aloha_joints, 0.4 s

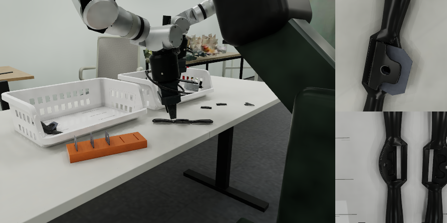R joints -67 -54 74 -81 -63 58 -37, 389 -219 88, 11 0 -99, 0 -100 0, 37. L joints -56 33 -81 -101 42 68 129, 180 31 48, -7 -13 -99, -81 59 -3, 52. Camera -387 640 307, 66 -69 -30, -73 -69 0
[-0.973, 0.568, -1.416, -1.755, 0.730, 1.179, 2.260, 0.59, -1.162, -0.934, 1.287, -1.420, -1.100, 1.005, -0.647, 0.42]

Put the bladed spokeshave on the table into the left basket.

[-1.075, 0.498, -1.477, -1.632, 0.823, 1.174, 2.472, 0.58, -1.162, -0.934, 1.287, -1.420, -1.100, 1.005, -0.647, 0.43]
